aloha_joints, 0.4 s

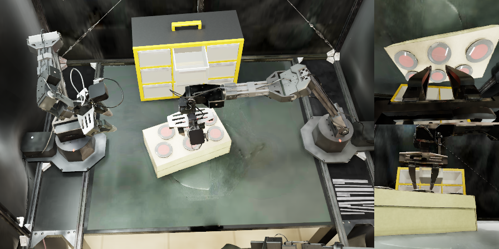R joints 2 37 -34 -2 87 -99, -10 58 115, 2 -1 -100, -19 98 -2, 43. L joints -77 -52 43 46 97 -84, -56 305 264, 14 -68 -72, 97 23 -2, 61. Camera -747 101 1264, 56 -3 -83, -4 -100 0
[-1.338, -0.910, 0.752, 0.803, 1.686, -1.458, 1.00, 0.043, 0.649, -0.591, -0.035, 1.514, -1.720, 0.72]

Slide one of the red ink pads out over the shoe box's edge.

[-1.340, -0.894, 0.743, 0.816, 1.687, -1.454, 1.00, 0.032, 0.675, -0.663, -0.023, 1.580, -1.796, 0.70]
